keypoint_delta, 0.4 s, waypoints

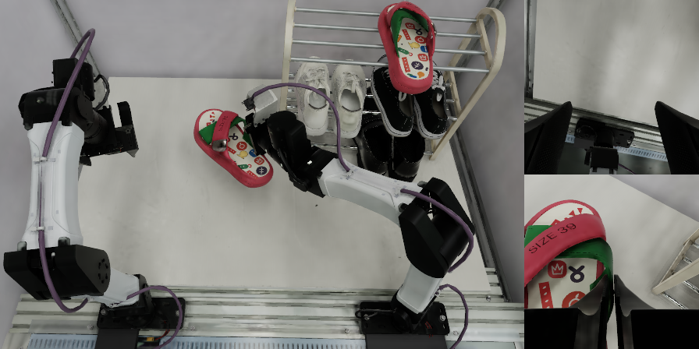R -23 747 566, -52 27 81, 82 -7 56, 4. L -323 694 455, -11 90 41, 97 0 25, 86. Camera 975, 0 86 50, 100 0 0

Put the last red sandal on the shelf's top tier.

R580362424558477540556478524 L500500500505501501496500499
